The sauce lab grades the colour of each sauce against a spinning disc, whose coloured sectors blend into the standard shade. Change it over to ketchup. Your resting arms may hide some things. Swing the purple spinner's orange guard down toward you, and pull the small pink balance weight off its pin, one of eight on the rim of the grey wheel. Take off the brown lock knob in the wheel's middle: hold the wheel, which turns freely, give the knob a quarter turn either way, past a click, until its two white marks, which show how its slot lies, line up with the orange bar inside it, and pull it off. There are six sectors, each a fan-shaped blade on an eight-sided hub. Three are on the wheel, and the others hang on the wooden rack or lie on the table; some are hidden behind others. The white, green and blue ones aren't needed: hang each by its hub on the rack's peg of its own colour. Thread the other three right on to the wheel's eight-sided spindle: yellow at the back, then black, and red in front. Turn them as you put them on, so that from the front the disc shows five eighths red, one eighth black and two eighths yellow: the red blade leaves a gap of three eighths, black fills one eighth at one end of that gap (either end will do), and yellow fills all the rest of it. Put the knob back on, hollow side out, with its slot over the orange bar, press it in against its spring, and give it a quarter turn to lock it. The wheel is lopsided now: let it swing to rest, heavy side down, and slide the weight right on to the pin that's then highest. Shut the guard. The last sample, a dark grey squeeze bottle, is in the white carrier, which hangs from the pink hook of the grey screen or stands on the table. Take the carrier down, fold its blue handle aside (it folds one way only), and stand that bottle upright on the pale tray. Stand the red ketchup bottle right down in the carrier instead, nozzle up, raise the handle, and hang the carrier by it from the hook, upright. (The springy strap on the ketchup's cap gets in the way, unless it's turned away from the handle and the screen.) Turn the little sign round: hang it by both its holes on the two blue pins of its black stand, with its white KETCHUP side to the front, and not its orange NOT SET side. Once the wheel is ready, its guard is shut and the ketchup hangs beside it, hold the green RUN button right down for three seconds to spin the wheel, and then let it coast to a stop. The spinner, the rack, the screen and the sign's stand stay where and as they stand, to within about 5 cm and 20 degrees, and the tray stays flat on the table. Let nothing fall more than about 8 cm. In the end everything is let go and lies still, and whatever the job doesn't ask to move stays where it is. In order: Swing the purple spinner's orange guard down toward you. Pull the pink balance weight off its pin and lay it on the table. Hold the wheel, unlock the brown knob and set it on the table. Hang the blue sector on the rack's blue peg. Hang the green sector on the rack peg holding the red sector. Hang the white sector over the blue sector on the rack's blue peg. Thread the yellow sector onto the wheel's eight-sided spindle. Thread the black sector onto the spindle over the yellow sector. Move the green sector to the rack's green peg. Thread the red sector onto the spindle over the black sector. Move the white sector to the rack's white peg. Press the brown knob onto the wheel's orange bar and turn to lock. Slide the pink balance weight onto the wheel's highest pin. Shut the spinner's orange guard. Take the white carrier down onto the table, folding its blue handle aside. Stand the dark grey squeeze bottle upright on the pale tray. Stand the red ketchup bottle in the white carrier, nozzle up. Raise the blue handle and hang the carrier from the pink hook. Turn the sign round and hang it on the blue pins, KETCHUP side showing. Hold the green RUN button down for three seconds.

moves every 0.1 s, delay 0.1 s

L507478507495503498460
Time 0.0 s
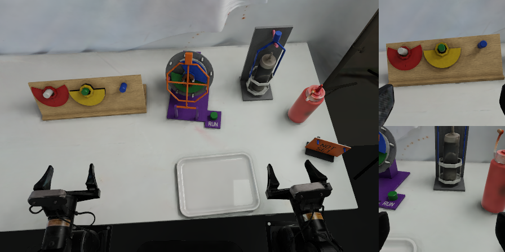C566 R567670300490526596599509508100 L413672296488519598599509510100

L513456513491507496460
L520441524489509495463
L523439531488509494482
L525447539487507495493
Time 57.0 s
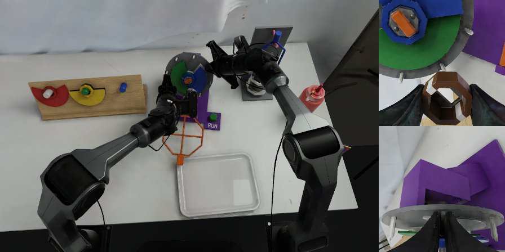C566 R518674385446570547545571446005 L478681365495566575499575434040

L462535483482485500490
L462537479481484499490
L468532482484487500490
L469534477482486499490
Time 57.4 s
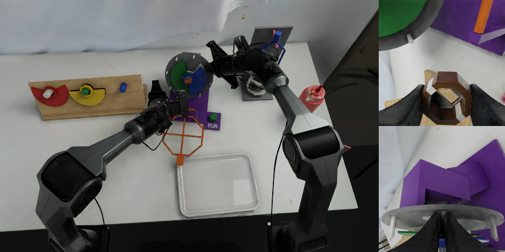C566 R518674385446570547545571446005 L469689360488577562511563423040

L470535473479486498490
L470537466476484495490
L472538462475483494490
L476536459474484493490
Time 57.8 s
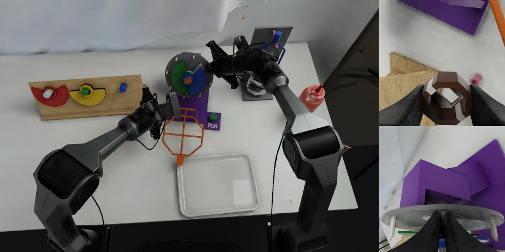C566 R518674385446570547545571446005 L462698353485588545525547415040

L481532459474485492490
L487528459475486491490
L491525461477487490490
L493520469482490493490
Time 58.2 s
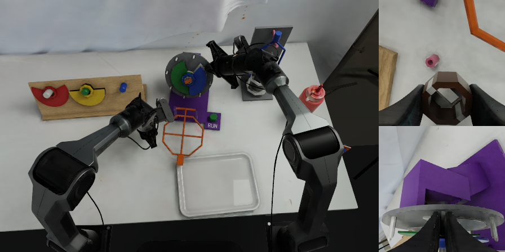C566 R518674385446570547545571446005 L458705342490597522541524412040

L494521476485492495490
L495521481488494496490
L495523483490495497490
L494524484490495498490
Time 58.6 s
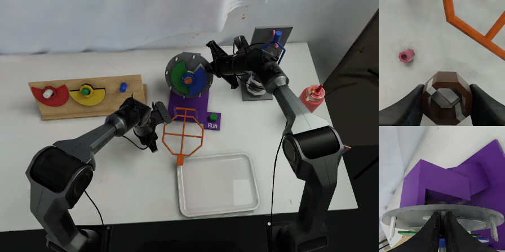C566 R518674385446570547545571446005 L458708337496599513547513413040

L494524486491496499490
L495522488492496498490
L495521490493497499490
L494522492494497500490
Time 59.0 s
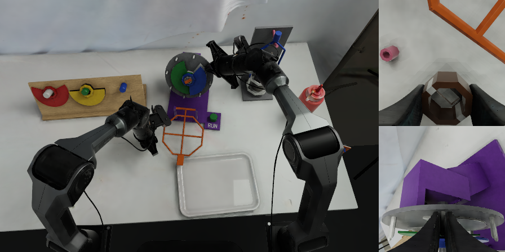C566 R518674385446570547545571446005 L458712335498600509549508413040

L494520493495497500490
L493519493495497501490
L493516493495497501521
L493515493495497501521
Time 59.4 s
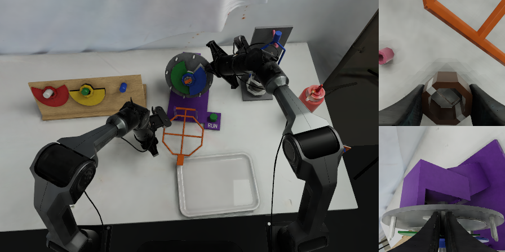C566 R518674385446570547545571446005 L459714335498600508549508413051

L493513493495498501515
L493513493495498500500
L493513493495498501500
L494513493495497501500
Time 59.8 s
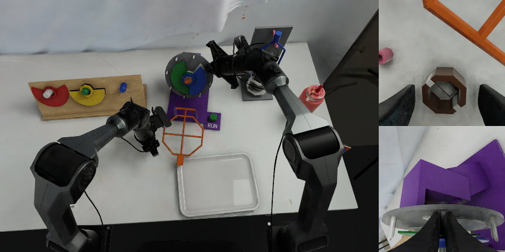C566 R518674385446570547545571446005 L458714335498600508549507413059

L495511493496498501500
L497507495
L498503497
hold
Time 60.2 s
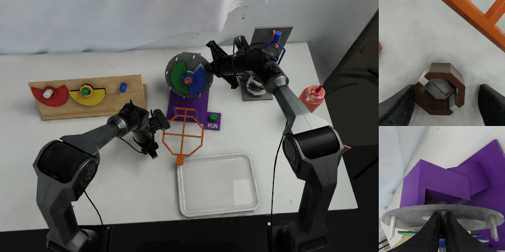C566 R518674385446570547545571446005 L457717333497600504551505414059

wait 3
L500490500
L500479500
L500468508505500503500
L500459517511500506500
L501461528517499508500
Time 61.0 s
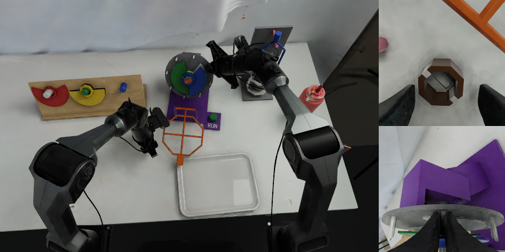C566 R518674385446570547545571446005 L457709336495599510552511415059

L503465534521499510500
L506467536523498509500
L509466537524498507500
L514463538525499504500
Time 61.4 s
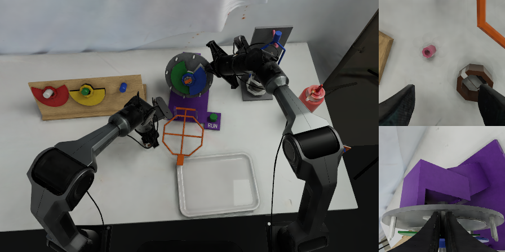C566 R518674385446570547545571446005 L457701344484595527551531420059

L519461538526500502500
L523461537527501501500
L526461536527502499500
L530462534527503497500
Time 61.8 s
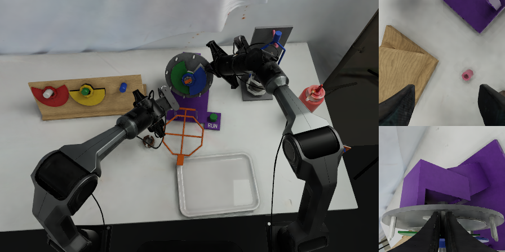C566 R518674385446570547545571446005 L462691355481584551549553431059

L533463532527503496500
L537465528526505494500
L541468525524506493500
L532477517517505494500
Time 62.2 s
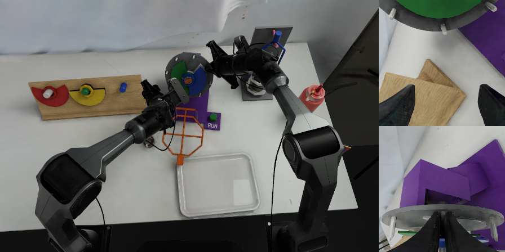C566 R518674385446570547545571446005 L472681363487568572549567445059

L534479512515506494500
L534480509513507493500
L536480508513508493500
L528483506510506494500
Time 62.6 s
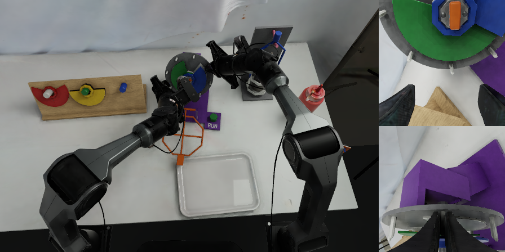C566 R518674385446570547545571446005 L481677366496559581550571451059

L524486506508505495500
L522489507507504496500
L521491507506504496500
L519491506505504497500
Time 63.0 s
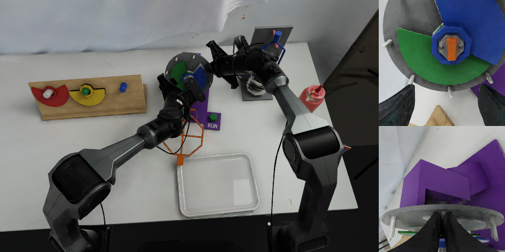C566 R518674385446570547545571446005 L486676368501554584551572453059

L517491506505504497500
L516491505505504497500
L516491505505504497500
L516491504504503497500
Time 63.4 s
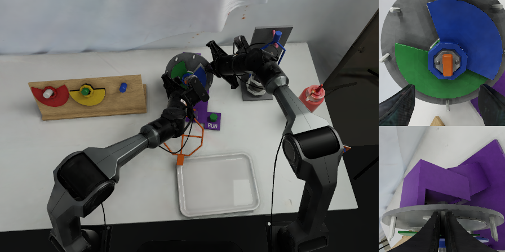C566 R518674385446570547545571446005 L490676370505552585551572453059

L514491504504503497500
L511491502503502498500
L509491502503502499500
L507491501503501499500
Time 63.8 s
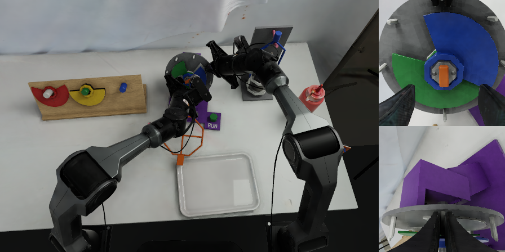C566 R518674385446570547545571446005 L492676370508551586551572453059

L507491501503501499500
L506492501
L506492501
L505493500
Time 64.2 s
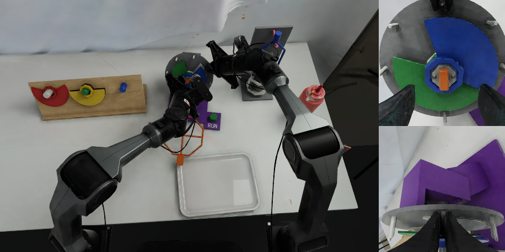C566 R518674385446570547545571446005 L493675370508550586551572454059

L503495500
L501498500
hold
hold
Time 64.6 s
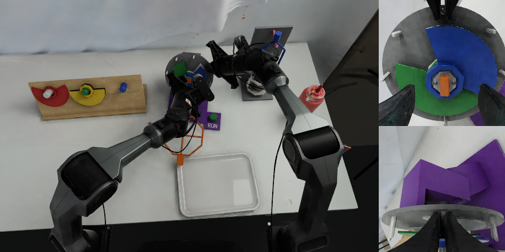C566 R518674385446570547545571446005 L494674370509549587551572454059

hold
L498503506500500501500
L498505510500501502500
L498507513499501503500
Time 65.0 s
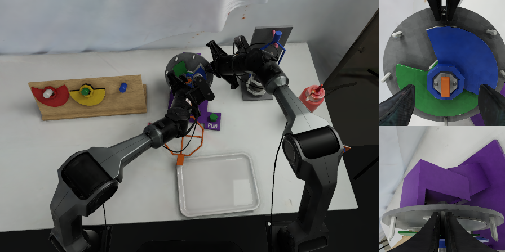C566 R518674385446570547545571446005 L494675371509548587551573454059

L497508512499502503500
L498508511
L498507509
L499507508499502501500
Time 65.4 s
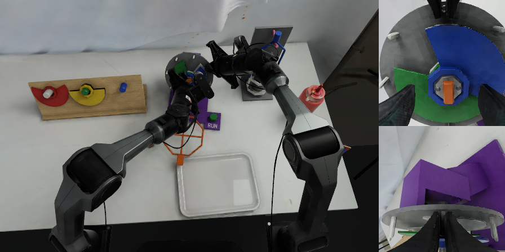C566 R518674385446570547545571446005 L494676375508549587549574454059

L499506508
L499506507
L499505506
L499503504
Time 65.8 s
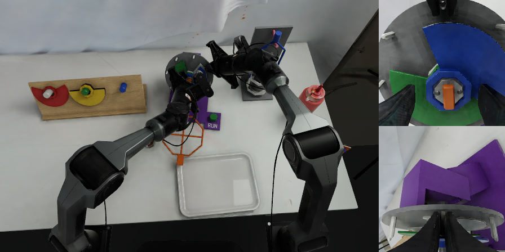C566 R518674385446570547545571446005 L494678377508549587548574453059

L499502503
L500502502
L499502502
L499502501
L499502501
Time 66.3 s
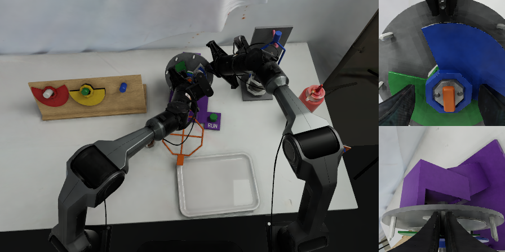C566 R518674385446570547545571446005 L494678377509549587547575453059

L500501500499500500471
L500501500499500501471
L500501500500500501482
L500500500500500500489
